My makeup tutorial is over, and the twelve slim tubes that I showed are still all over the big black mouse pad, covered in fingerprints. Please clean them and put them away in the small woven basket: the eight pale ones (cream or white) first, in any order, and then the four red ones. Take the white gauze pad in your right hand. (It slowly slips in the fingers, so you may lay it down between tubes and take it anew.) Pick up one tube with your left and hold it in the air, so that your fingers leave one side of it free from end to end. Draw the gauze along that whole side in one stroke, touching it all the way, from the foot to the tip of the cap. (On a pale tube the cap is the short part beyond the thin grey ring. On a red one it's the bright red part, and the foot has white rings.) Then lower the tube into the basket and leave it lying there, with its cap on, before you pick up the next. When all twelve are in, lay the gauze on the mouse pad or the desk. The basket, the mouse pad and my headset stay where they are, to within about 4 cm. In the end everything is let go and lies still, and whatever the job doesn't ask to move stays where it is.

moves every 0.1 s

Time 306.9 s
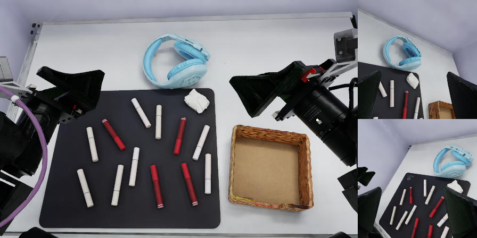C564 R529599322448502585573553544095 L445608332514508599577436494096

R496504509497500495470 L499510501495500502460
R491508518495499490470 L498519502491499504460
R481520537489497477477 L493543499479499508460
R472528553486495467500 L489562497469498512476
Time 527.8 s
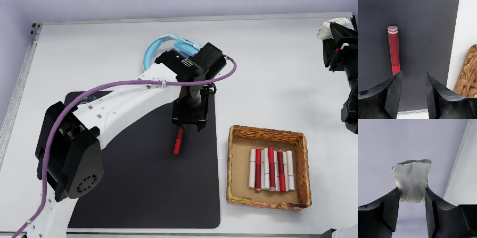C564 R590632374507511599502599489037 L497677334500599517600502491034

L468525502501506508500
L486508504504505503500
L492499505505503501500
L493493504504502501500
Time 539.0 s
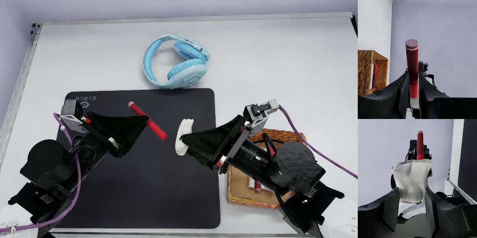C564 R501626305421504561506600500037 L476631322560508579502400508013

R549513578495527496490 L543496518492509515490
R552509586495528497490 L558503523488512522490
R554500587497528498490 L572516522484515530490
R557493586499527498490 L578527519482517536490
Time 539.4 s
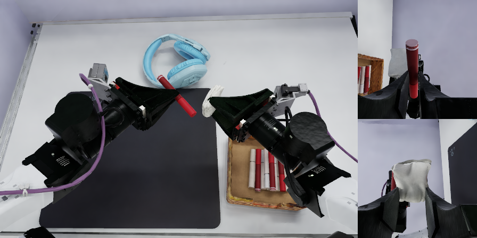C564 R517630328441510580508599493037 L495621331566519572516402510013

R563495583500526497490 L580543508480519541490
R567499580499526495490 L579554498480521544490
R572506575498525492490 L572568482480523547490
R575509571497525490490 L565576472481524549490
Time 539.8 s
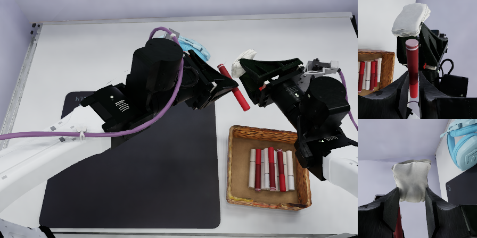C564 R536628350461512591509599490038 L525625335568548556549414513013

R580515566495524486490 L553587458482526550490
R584520563492524484490 L543592449482527550490
R589528556488523478490 L525600443482526549490
R593535551483522474490 L513603441483525548490
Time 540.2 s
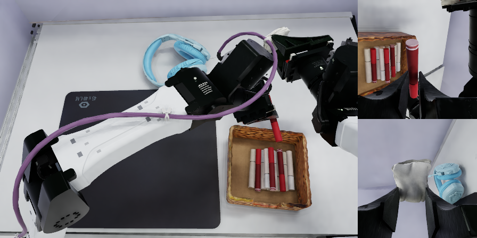C564 R554630365479519596517597485038 L545641326558572538577436506013

R594544536475518465490 L495601446483521543490
R596551523467514458490 L484594454484517539490
R587555497458506452490 L475580465486511531490
R579558475451498450490 L473565475488507525490
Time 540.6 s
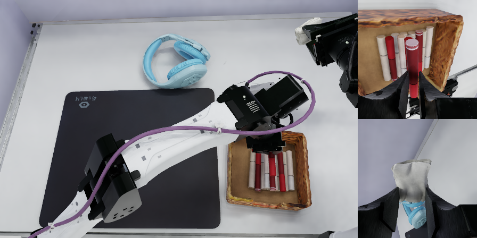C564 R580635376503543590548579461038 L549669314534592520594466495013

R565557446444489450490 L475547482491504518490
R556554425440481452490 L480534485492503514490
R547553409439475457490 L484524486493503510490
R542552401440472462490 L486519487494502509490
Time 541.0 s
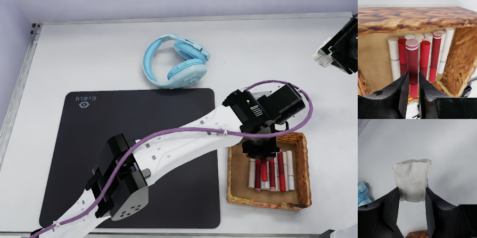C564 R590642363513574566580531449038 L546676313528595517596473495013

R535566412449476471490 L486517487494502508490
R530578427458481478490 L486516487494502508490
R525579449471488486490 L486516486494502508490
R522577463479494490490 L486516486494502508490
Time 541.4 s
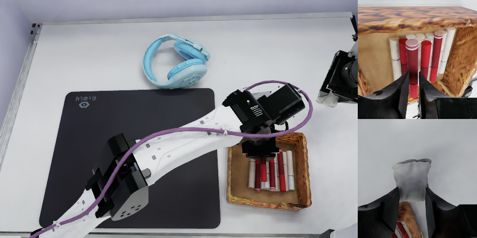C564 R592660345516590540593500463038 L546676312527595517596474495013

R521558480488499493490 L487516487494502508490
R521541492495501493490 L489514489495502506490
R521525497498503494490 L492511492496501504490
R520517496498504495490 L496504495
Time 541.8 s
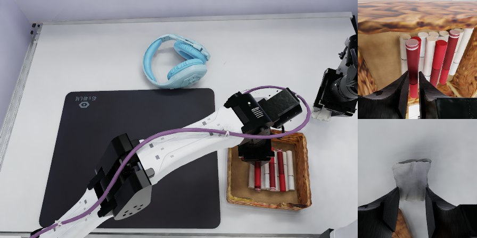C564 R593670343516591537594497467037 L542680311521597514598479495013

R519513494497504495490 L499501497
R518513492496504495490 L500499498
R518513490494504496490 L500498499
R518513489494504496490
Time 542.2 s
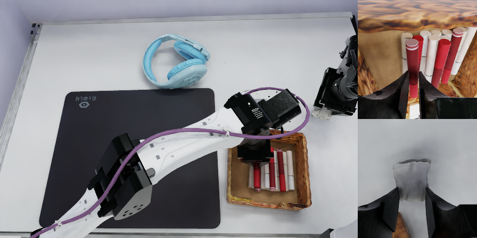C564 R594671343518591538594496466038 L542681310520597512598480495013

R516512489494504497490 L501498500
R510508491495503498490 L502496501
R503504494497501499490 L503495501
R499502496 L502495502
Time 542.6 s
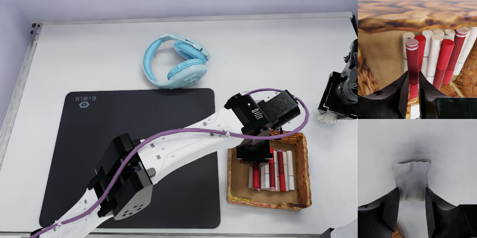C564 R598673342521591534593492463037 L541681310520597512598481495013

R498501497 L502495502
R498501497 L502495502
R498500498 L502495501
R498500499 L503495501
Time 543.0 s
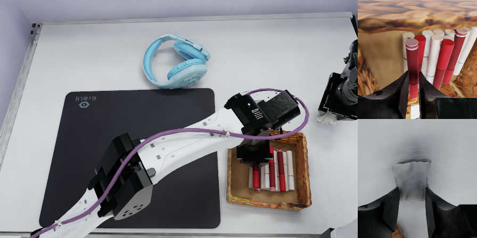C564 R598674341521592533593492463037 L541681310520597512598481495013

L502495501
L502495501
L502496502
L502496501
L502496501
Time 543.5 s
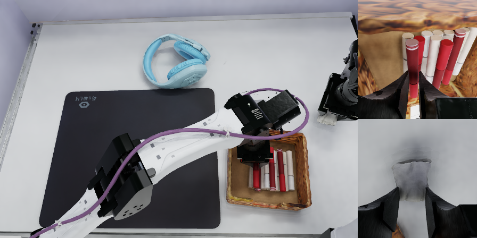C564 R598674341521592533593492463037 L542681310520597512598480495013

L501496501
L501496501
L501496501
L501496500
L501496500
L501497501
L501497501501500500519
L501497501501500500519
L501498501500500500517
hold
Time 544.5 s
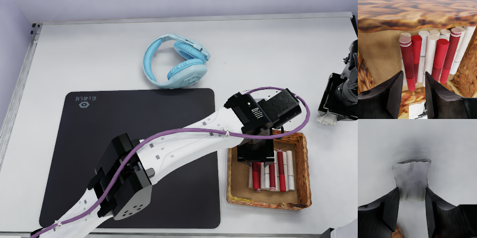C564 R598674341521592533593492463037 L543680310522597513598479495031

hold
L497503498
L496505498
L498495499500500500500
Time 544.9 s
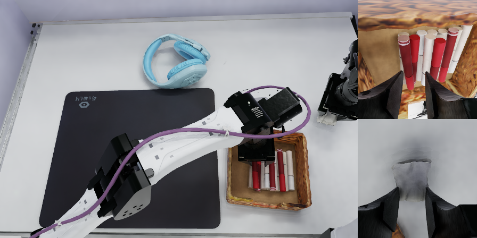C564 R597674341521592533593492463037 L543679310522597513598479495031

L499485500502500498500
L501458501505500492500
L503433502507500487500
R500506501 L501416501509500484500
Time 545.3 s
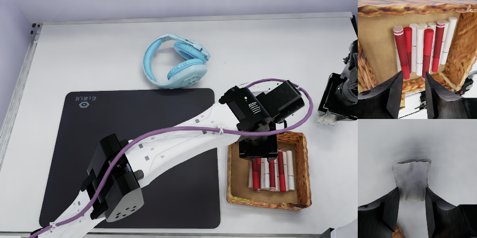C564 R597674341521592533593492463037 L543668311529594516596472494031

R500513501 L499414499509500484500
R500519501 L497438498507500488500
R501523503 L497462498504500493500
R501520505 L498487499
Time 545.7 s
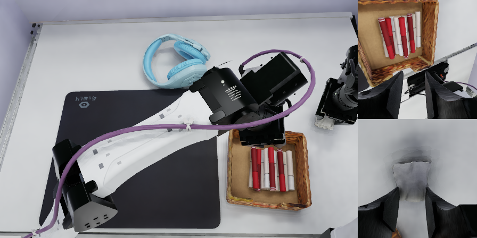C564 R597678339521592532593492464037 L543645311542587524591459491031

R502516506
R502509507 L501505501
R502505507 L501505501
R501504505 L502505501
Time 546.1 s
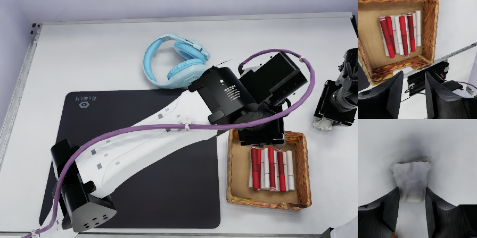C564 R597680340521592533593492463037 L543645310542588524591459491031

R500504503 L502504501
R500504502 L502504501
R500503501 L502504501
L502504501
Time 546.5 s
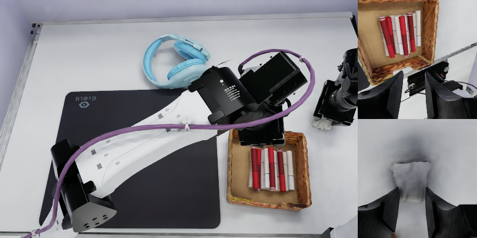C564 R597681341521592534593492463037 L543645310542588524591459491031

L502504501
L502504501
L502504501
L501504501
L501504501
L501504500
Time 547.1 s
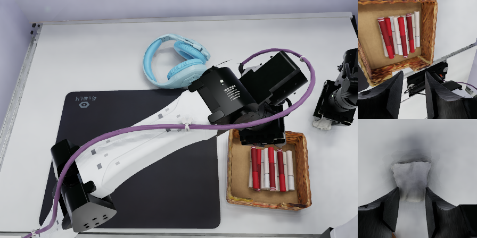C564 R597682341521592534593492463037 L543644311543587524590458491031

L500505500
L500505500
L499505500
L499505500
L499505500
L500503500
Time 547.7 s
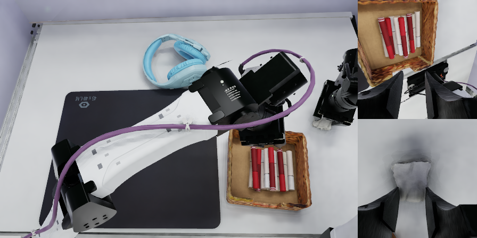C564 R597682341521592534593492463037 L543645311542587524591459491031

L500502500
hold
hold
hold
hold
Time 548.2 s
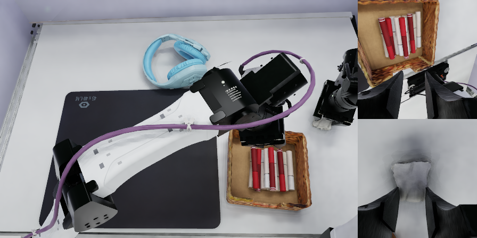C564 R597682341521592534593492463037 L543646311542588524591459491031

R500500500500500500533
R500500500500500500533
R500500500500500500531
R500500500500500500505
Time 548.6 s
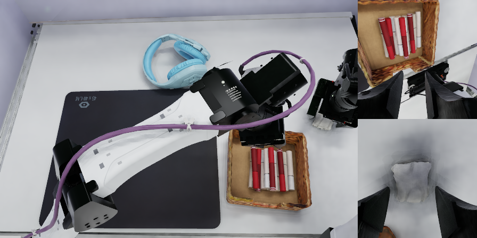C564 R597682341521592534593492463069 L543646311542588524591459491031

R500499500
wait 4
R500492500
R501484501
R501462502
R501440506
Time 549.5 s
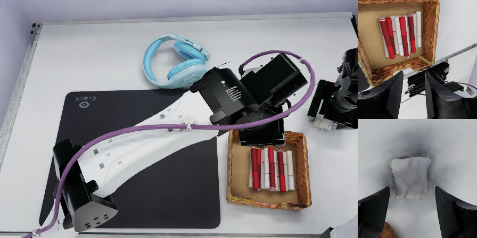C564 R597680340520593530593492464069 L543646311542588524591459491031

R501423509504500499500
R501417504504500499500
R500434496
R499453491
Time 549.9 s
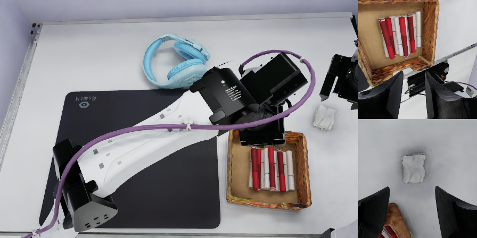C564 R598660344521591535593492463069 L543645311542588524591459491031

R498474489
R498484491
R499485496
R500484501503500499500
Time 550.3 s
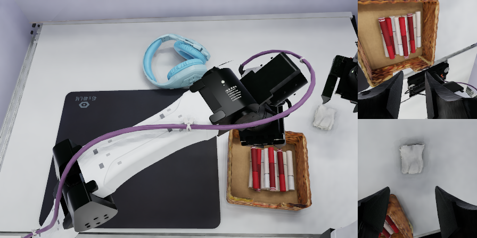C564 R597658340520593530593492464069 L543645311542588524591459491031

R501484503504500499500
R501483504505500499500
R502484504505500499500
R501487504504500499500
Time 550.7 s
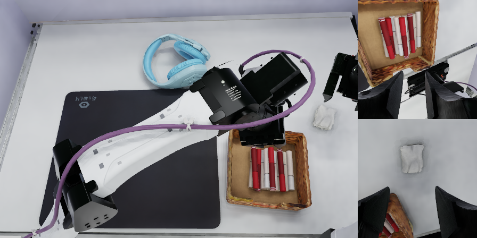C564 R597656341521593532593492464069 L543645311542588524591459491031

R500492503
hold
R500503499
R501504498
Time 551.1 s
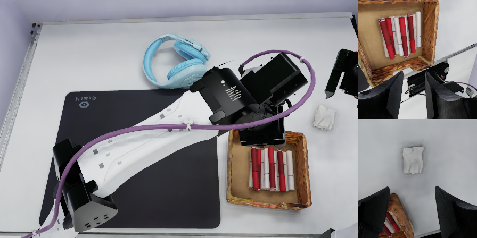C564 R598653341521592534593492463069 L543645311542588524591459491031

R501504499
R500504499
R499504499
R500504499
R500504499
R501504499
R500503499
R500503499
R500503499
R500503499
R500503499
R500503499
R500503499
R500503499
R500503500
R500502500
hold
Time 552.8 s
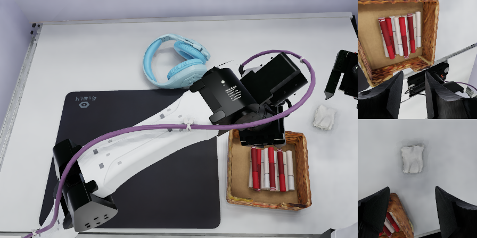C564 R597654341521592533593492463069 L543645311542588524591459491031

hold
hold
hold
hold
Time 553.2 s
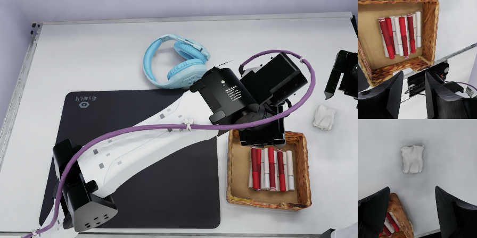C564 R597654341521592533593492463069 L543645311542588524591459491031

hold
hold
hold
hold
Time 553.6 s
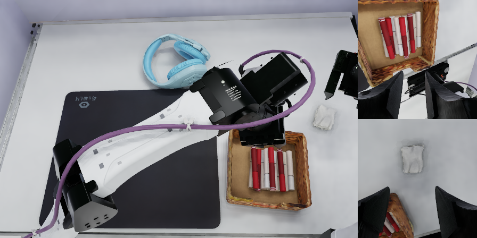C564 R597654341521592533593492463069 L543645311542588524591459491031

done
